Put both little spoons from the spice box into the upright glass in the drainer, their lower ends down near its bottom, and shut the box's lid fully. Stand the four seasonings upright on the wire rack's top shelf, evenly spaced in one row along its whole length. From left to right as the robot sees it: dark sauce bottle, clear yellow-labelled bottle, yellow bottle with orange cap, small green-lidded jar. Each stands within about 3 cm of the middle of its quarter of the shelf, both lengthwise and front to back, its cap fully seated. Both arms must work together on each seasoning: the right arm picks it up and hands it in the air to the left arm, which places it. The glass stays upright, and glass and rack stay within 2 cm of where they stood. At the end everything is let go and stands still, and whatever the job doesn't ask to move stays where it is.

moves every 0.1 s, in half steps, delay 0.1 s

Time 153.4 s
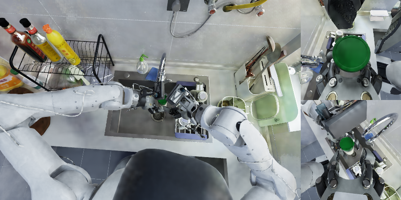C571 R521649299435557550561501579064e613651222 L521665301589546501502500400050e396607274

R527502481500502502500 L478500500
R522502486 L484500501
R521504492498506500500 L482498503498496500490
R521506494496508503500 L476494504498492500490
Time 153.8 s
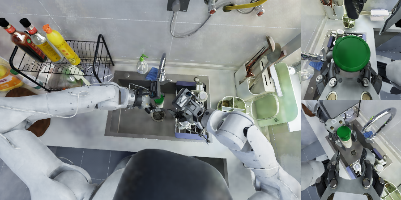C571 R525650296435557551562501578064e616652216 L518665301589546503503500400050e393608271

R523506492497508505500 L473490507500490500490
R527508493497510505500 L473490507500492500490
R527508493497510505500 L473490507500492500490
R525508493497508505500 L473490509500492500490
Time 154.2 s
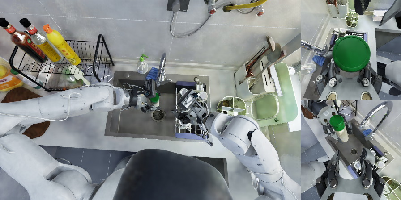C571 R530650294436556553566505575064e618652211 L512663303588546508509500400050e388609267

R525508493497508505500 L473490507498492500490
R521506494496508503500 L477492506498494500490
R524508496496508503467 L477492508500494500490
R526510495497508505467 L476492511500492500490
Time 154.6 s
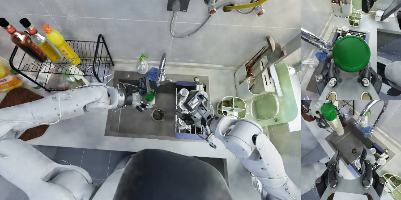C571 R534652293437555555570509571059e620652206 L507661304588547512514500401050e384610262

R530512496497510505479 L476492511500492498490
R530512496497510505495 L476492513500492498490
R529512494497510505500 L474494513500492500490
R529514494496510503500 L474492513500492500490
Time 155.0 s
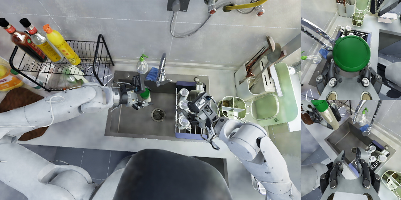C571 R539653293439554558574513566033e622651200 L502659307587546517520500402050e380613258

R530514496496508503500 L476492511498492500490
R524510498497508505500 L479492510498494500490
R526510497497508505500 L479492510500494500490
R526512497497508505500 L476490513500494500490
